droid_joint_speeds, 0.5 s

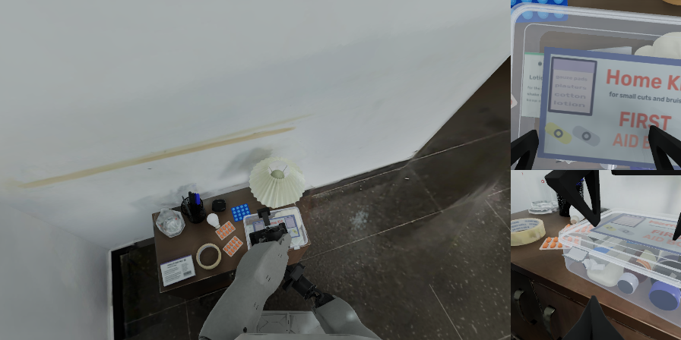R joints 8 -8 26 43 -4 50 24, 337 -10 29, 66 74 -12, 74 -67 -3, 0. L joints -4 1 -28 -74 49 30 -51, 428 26 68, 33 10 -94, 29 -96 0, 89. Torso joints -340. Base. Camera 159 59 1020, 51 1 -86, 1 -100 -1

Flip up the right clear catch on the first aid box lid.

[0.01, -0.08, -0.10, -0.02, -0.32, 0.00, 0.25, 1.00, 0.00, 0.00, 0.00, 0.00, 0.00, 0.00, 0.00, 0.01, 0.000, 0.000, 0.000, 0.000]
